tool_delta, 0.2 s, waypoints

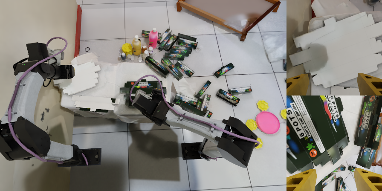R 59 760 240, 5 76 65, 31 -63 71, 46. L -385 705 348, -2 91 41, 100 0 5, 59. Camera 846, 0 95 31, 100 0 0

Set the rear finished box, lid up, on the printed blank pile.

R481526505515505514501 L500500500500500500501
